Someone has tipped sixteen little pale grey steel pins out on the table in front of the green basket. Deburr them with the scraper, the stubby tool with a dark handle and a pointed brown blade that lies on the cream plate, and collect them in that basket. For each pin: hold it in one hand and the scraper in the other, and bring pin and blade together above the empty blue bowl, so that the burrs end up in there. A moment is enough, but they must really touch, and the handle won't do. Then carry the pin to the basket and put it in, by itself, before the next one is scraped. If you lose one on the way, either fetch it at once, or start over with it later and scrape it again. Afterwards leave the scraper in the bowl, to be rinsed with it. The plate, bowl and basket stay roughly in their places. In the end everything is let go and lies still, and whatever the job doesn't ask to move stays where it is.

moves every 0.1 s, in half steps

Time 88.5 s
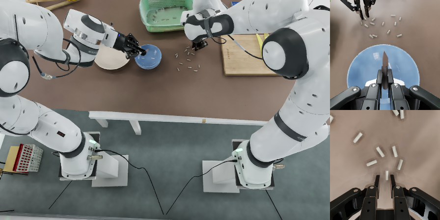C568 R543731431500600500444500583021e589606339 L479711408576564504505500400011e404595317

R496502508
R496502508
R496504508498500500486
R496504508498500500486
R496504508498500500480
R496504506498500500493
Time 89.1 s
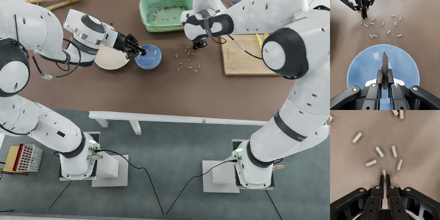C568 R543731431500600501444500583005e589606339 L479711408576564504505499400011e404595317

R496502506498500500494
R498502506
R498494504
R498488504
R488470497497508510497
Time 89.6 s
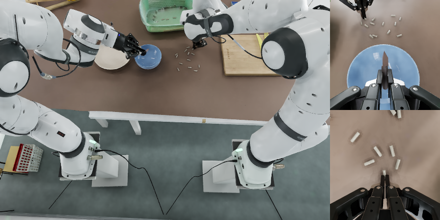C568 R542731432500600501445499583004e589606339 L479711408576564504505499400011e404595317

R475452489497518520497
R453446474495522526497
R436440461495524528497
R429444452495522526497
R425450444495520526497
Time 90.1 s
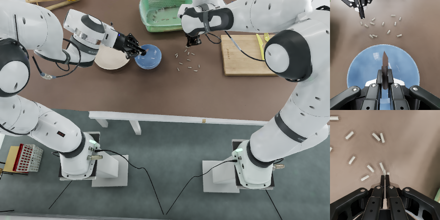C568 R533725430488599500455495589004e590604336 L479711408576564504505499400011e404595317

R425452440493520524497
R429454442493520524497
R427454442493522524497
R425454442493522526497
R427454440493522524497
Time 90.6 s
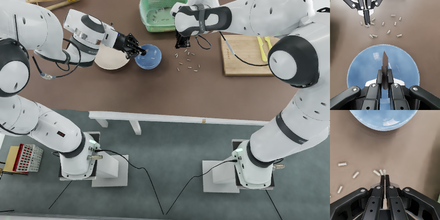C568 R517718421473596498468493594004e589602331 L479711408576564504505499400011e404595317

R427456438493520524497
R427458436493520524497
R429460436493520524497
R427464444491522524497
R432470453489522525497
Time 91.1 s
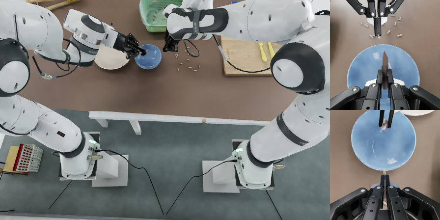C568 R501713412459591498480494598004e589600328 L479711408576564504505499400011e404595317

R440474463489520523497
R449478475489520523497
R457482482489518523497
R461488488489518523497
R472492491493512518497
